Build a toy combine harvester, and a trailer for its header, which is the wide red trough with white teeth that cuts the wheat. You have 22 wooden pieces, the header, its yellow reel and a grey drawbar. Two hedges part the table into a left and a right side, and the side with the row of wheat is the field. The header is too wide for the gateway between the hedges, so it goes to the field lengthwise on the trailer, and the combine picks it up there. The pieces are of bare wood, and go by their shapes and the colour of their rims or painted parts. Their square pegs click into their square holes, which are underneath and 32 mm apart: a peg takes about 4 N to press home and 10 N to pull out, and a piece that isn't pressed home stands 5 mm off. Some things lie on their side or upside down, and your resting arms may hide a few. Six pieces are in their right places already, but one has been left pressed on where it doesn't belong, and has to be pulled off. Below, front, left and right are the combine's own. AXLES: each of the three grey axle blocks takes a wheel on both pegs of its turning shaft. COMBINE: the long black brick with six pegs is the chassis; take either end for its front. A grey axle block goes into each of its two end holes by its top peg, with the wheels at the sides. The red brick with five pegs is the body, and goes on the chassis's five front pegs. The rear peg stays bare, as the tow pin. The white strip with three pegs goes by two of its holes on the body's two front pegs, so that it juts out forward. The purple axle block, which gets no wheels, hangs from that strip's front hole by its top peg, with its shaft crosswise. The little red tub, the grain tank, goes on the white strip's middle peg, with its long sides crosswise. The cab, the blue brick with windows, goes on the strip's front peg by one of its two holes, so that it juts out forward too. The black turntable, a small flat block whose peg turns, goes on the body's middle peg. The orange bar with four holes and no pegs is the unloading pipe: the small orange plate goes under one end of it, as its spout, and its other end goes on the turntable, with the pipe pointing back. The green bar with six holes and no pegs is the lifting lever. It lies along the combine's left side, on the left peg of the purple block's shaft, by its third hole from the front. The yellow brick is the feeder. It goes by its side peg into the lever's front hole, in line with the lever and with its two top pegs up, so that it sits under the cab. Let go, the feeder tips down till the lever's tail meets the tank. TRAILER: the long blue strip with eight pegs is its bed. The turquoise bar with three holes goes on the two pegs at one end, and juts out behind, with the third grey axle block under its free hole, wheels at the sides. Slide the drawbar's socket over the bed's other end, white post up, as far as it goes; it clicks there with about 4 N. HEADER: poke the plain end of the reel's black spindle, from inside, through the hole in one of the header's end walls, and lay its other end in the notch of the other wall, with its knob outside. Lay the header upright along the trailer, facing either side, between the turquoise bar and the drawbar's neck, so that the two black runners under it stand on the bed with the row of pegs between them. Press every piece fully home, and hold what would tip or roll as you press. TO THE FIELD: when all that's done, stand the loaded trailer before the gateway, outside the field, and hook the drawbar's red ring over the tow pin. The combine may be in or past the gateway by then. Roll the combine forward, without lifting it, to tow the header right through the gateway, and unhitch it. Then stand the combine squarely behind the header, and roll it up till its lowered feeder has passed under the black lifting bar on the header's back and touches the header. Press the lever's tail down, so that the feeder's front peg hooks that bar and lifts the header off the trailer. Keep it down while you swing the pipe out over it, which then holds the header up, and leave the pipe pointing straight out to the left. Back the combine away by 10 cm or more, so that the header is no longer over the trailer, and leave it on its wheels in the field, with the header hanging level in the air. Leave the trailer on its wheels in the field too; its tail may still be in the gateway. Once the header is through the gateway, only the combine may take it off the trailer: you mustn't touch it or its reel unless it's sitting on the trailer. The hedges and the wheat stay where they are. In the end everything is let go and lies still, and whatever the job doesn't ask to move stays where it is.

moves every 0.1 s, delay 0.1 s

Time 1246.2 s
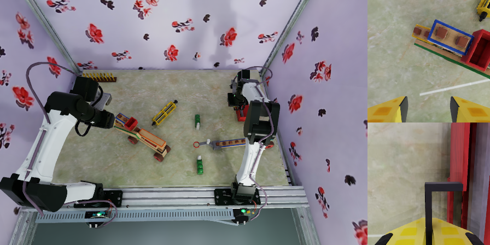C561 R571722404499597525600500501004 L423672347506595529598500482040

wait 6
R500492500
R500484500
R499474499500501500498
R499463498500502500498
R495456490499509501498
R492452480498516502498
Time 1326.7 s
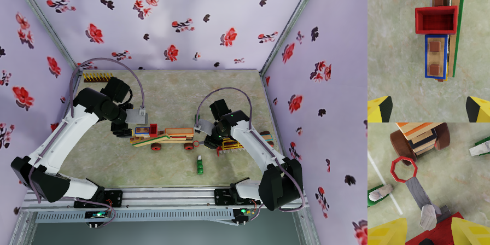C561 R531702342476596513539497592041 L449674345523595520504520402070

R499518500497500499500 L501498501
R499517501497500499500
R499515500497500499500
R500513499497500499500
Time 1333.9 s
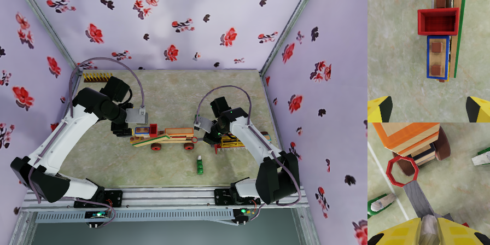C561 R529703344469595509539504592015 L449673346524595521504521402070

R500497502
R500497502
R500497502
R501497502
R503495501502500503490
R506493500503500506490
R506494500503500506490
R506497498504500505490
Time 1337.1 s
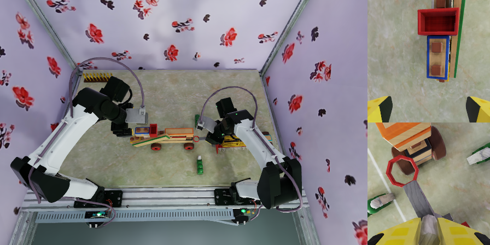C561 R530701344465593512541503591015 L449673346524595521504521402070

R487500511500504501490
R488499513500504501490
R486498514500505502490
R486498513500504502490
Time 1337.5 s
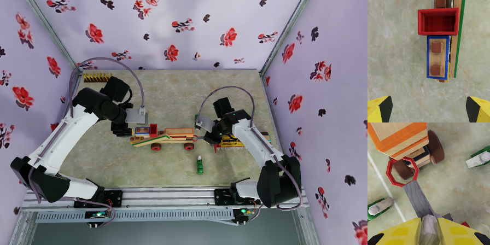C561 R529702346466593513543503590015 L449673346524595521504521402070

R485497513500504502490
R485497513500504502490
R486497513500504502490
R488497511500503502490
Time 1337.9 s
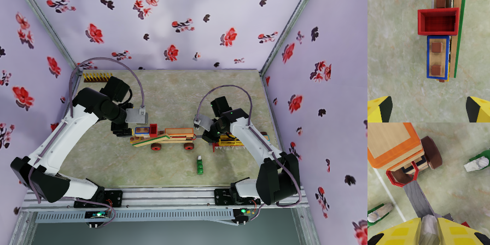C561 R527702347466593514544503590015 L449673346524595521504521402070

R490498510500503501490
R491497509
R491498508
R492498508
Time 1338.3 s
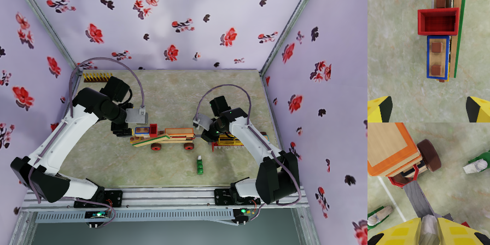C561 R526702347466593514545503589015 L449673346524595521504521402070

R492498508
R492498508
R492498508
R492498508
R492498508
R493498506
R496498505
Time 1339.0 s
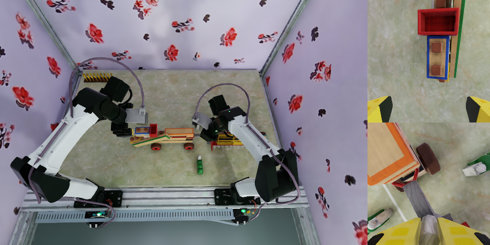C561 R525702348466593514546504589015 L449673346524595521504521402070

R498499503
R499499503
R499500502
R499500502
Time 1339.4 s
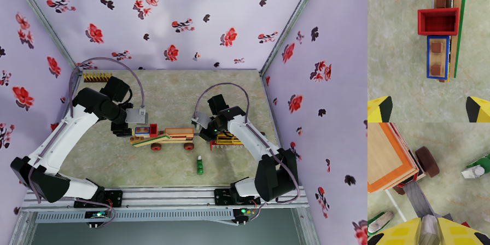C561 R524702349466593514547504588015 L449673346524595521504521402070

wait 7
R498500501
R497501500502500500490
R497502500
R497504499502500499490
R499506499
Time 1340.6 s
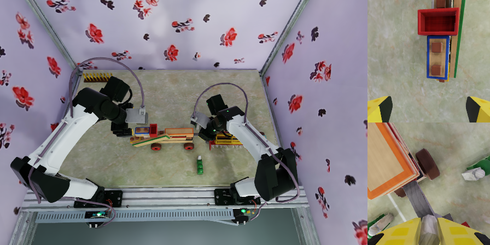C561 R523702349466593515548504588015 L449673346524595521504521402070

R500509498501500497490
R502511498501499496490
R503513498501499496490
R505514498501499495490
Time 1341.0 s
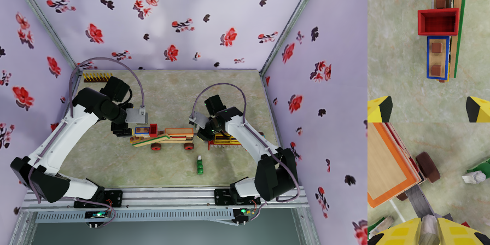C561 R522702349466593516548503588015 L449673346524595521504521402070

R505515498500499495490
R504512498500499496490
R504510498500499497490
R504508498
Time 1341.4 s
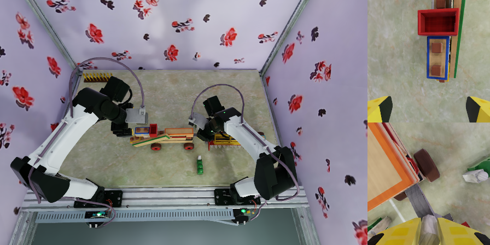C561 R522704349468594516548502588015 L449673346524595521504521402070

R504508497
R504508497
R504508497
R504508497
R504508497
R503506498
R503505498
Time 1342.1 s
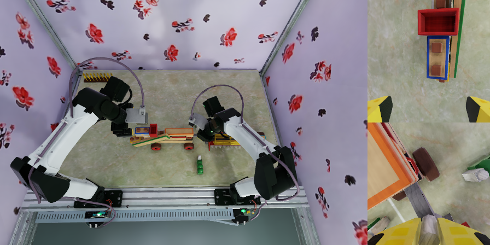C561 R523705349469594516548501588015 L449673346524595521504521402070

R503505498
R503505498
R503505498
R503505498
R503505498
R503504498
R502502498
hold
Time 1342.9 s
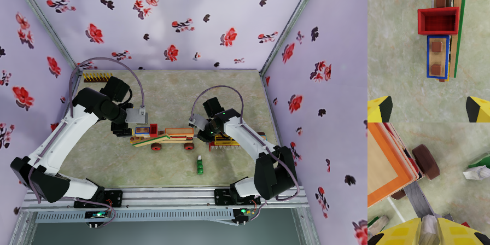C561 R523706349471594516548500588015 L449673346524595521504521402070

hold
hold
R500500499500500500518
R500500499500500500518
R500500499500500500515
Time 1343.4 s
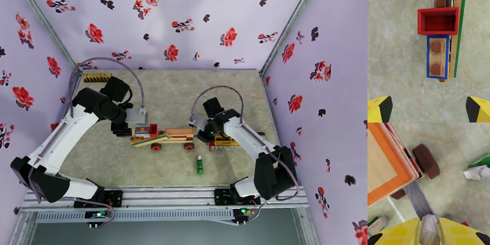C561 R523706349470594516548500588023 L449673346524595521504521402070

R502500498
R503500496
R503501496
R506493495
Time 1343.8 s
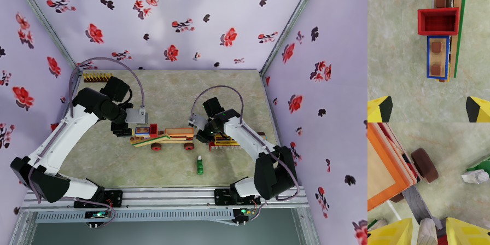C561 R523706350469594517548500588031 L449673346524595521504521402070

R508486494
R511476492
R513466490
R517454492499504498500 L510493503498500501512
R520449492497508497500 L520486506496500501512
R517462490496507497500 L519486507496500502506
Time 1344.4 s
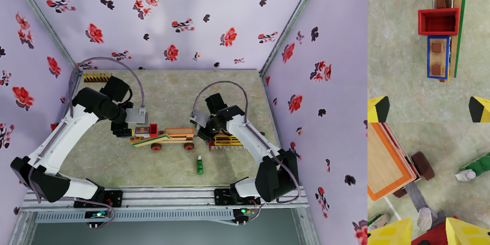C561 R524695351468593520549498587031 L451670347525594522503522402082

R520471488494512496500 L525498506493499503500
R522477486493516495500 L529509503490498505500
R524474489494519495500 L535511505489498505500
R525472492496521495500 L538515505490497506500
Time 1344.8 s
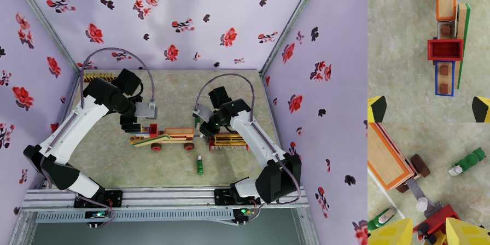C561 R526688351470593520557501582031 L462669350525595517500517402082

R527473492496522495500 L536518503491496506500
R527475491496522495500 L534519501491496506500
R528476491496522495500 L534522499492496507500
R528476491497523495500 L534525499492496507500
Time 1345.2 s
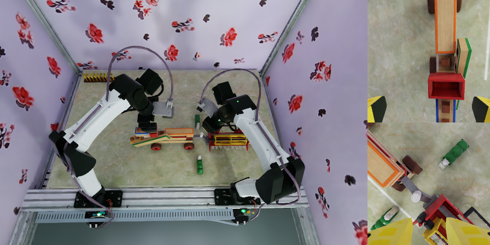C561 R530682352474594523571502571031 L475674352522597511500511401082

R528477490497522495500 L532526497493496507500
R527477489497522495500 L531530495493496507500
R528478489498523495500 L530532494494496508500
R528479489498523495500 L529532495495496507500
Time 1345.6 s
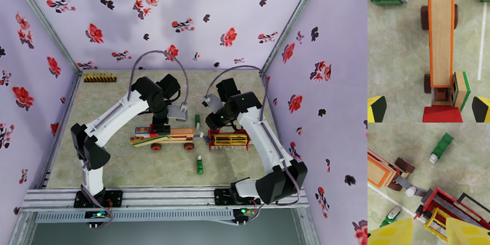C561 R533678352478594525581504559031 L486680350519598506500506400082

R530480488498525495500 L528536495496497507500
R531481488498526495500 L524538496497497506500
R527484488499522495500 L518531499498497505500
R533486486499522495500 L511523502499497503500
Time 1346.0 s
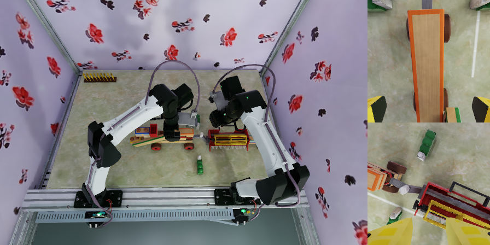C561 R538674352484595528591504541031 L494689347514599501500501400082

R536487485500522496500 L505517503499497503500
R538488486500521495500 L502514503499497504500
R534493485499517495500 L500514502499498504500
R529498485498513495500 L500514502499498504500
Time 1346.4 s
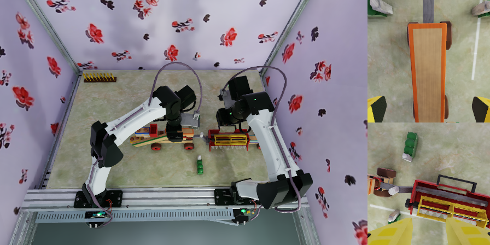C561 R545671352489594532597504523031 L496690348515599502501502400082

R527501484497511495500 L500514501498498504500
R524503484497509495500 L500514501498499504500
R522502485497508495500 L500514501498499504500
R521501486498508495500 L500514501498499504500
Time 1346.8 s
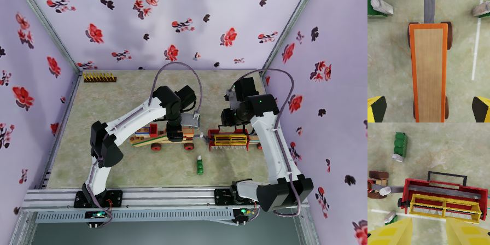C561 R549672350491594532599504516031 L496690348515599502502502400082

R521501487498508495500 L500514501498499504500
R520501487498508495500 L500514501498499504500
R517499488499506495500 L500514501498499504500
R514498489499505495500 L499512501499499504500
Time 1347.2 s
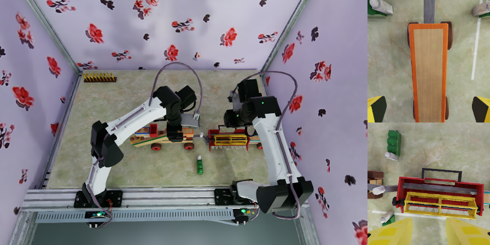C561 R552673350492594532599504512031 L496691348514599501502501400082

R513498490499504495500 L499507501500499503500
R513498491499504495500
R513498491499504495500
R512498491499504495500
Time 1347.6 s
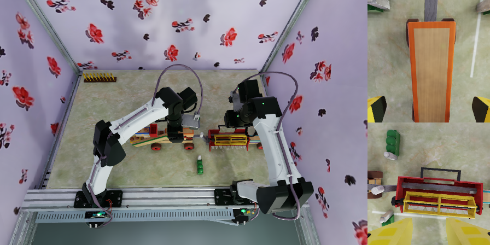C561 R552673349492594532599504512031 L496694348512599501502501400082

R512498491499504495500
R510498491498504496500
R509499491498503497500
R509499491498503497500
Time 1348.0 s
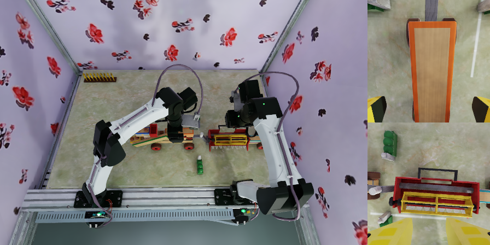C561 R553673349494594533599502511031 L496694348511599501503501400082

R508499491498503497500
R507499491498502497500
R507499491498502497500
R507499491498502497500
R507499491498502497500
R507499491498502497500
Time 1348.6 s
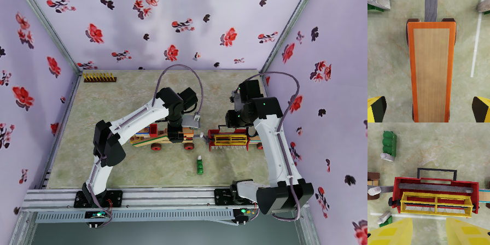C561 R554673349495594533599502510031 L496694348511599501503501400082

R506500491498502497500
R505500493498502498500
R503501496
R502501497
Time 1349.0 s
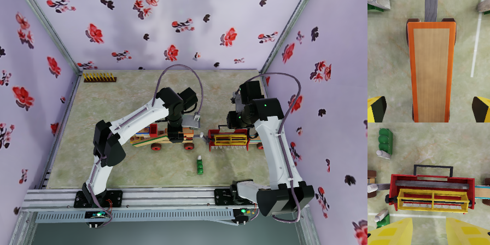C561 R555672348497595533600500509031 L496694348511599501503501400082

R502501498
R502501498
R501501498
R501501498
R501501498
hold
R501501498
R501501498
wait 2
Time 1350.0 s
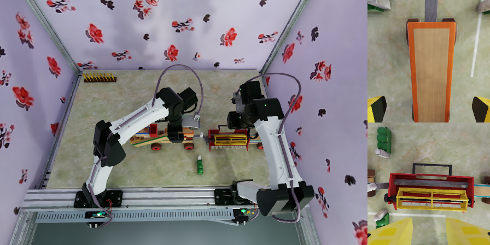C561 R555673347497595532600500509031 L496694348511599501503501400082

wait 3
L501508499
L502517499
L501523498499500500500
L500525497
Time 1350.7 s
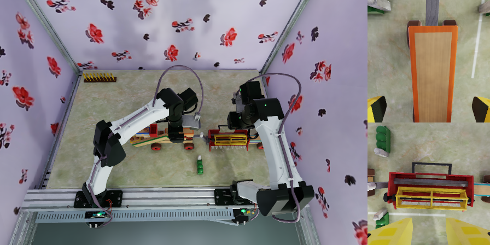C561 R555673347497595531600500508031 L496697348511599501502501400082

L501520498
L502513498
L501511498
L501510497
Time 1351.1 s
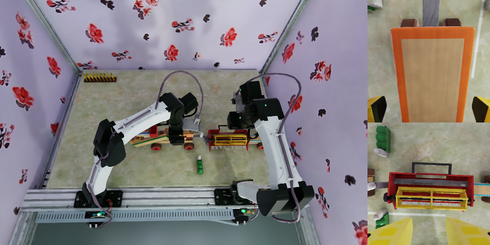C561 R555673347497595531600500508031 L497702348511599501502501400082

L500511497
L499511496
L499511497
L498511496
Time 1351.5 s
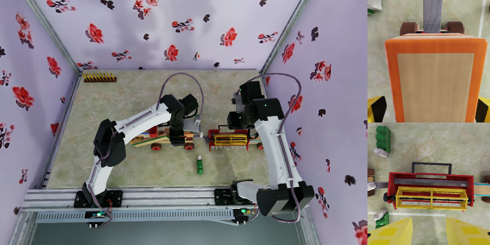C561 R555673347497595531600500508031 L497704348512599502502501400082

L498509496
L497508496
L497506496
L497505496
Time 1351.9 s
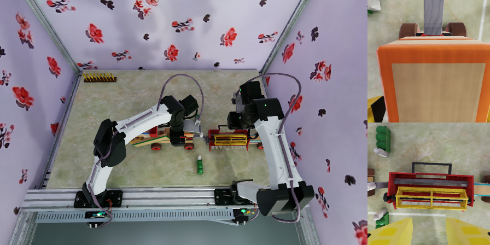C561 R555673347497595531600500508031 L498705349512599502502502400082

L496505495
L496505495
L496505495
L496505495
L496505495
L496505495
L496505495
L496505495
L497504496
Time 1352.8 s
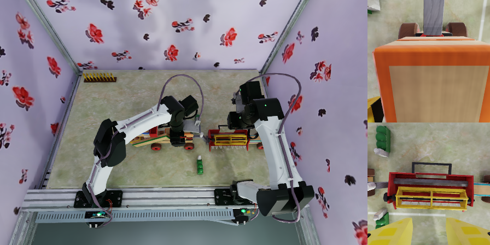C561 R555673347497595531600500508031 L498706348512599502502501400082

L499501497
L500498499
L500498499
L500498499
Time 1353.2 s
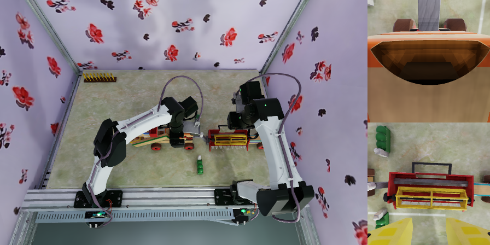C561 R555673347497595531600500508031 L497707348511599501503501400082

L500498499
L500498499
L500498499
L500497499
L500497499
L500497499
L500497499499500499460
L500497499499500499460
L500497499499500499460
L500497499500500499460
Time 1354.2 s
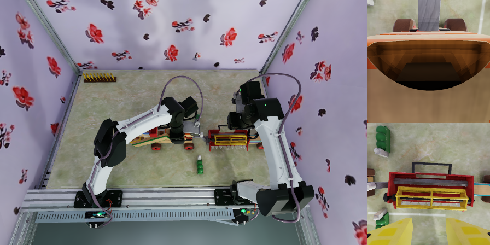C561 R555673347497595531600500508031 L497707348511599501503500400038

L500497499500500499468
L500497500500500499470
L500497500500500499470
L500497500500500499470
L500497500
L500497500
L500497500
L500498500
L500498500
L500498500
L500498500
L500498500
L500498499
L500498499
L500498499
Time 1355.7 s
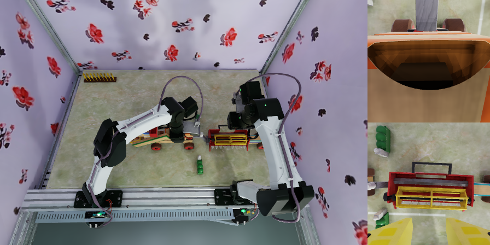C561 R555673347497595531600500508031 L497707348511599501503500400031

L500498500
L500498499
L496499499
L492500499
L486501499
L483503500
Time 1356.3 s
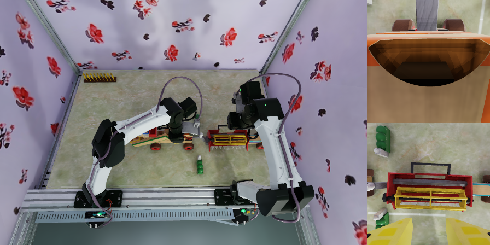C561 R555673347497595531600500508031 L496707347511599501502501400031

L475503501
L471503501
L466503501
L465503501
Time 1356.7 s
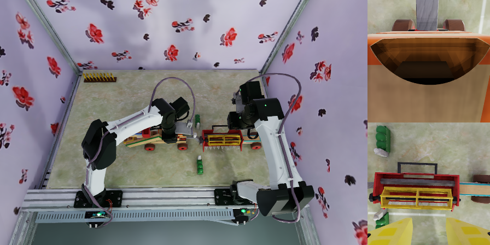C561 R555673347497595531600500508031 L488707347512599501503501400032

L465502501
L465503501499501501490
L465502501
L464502501
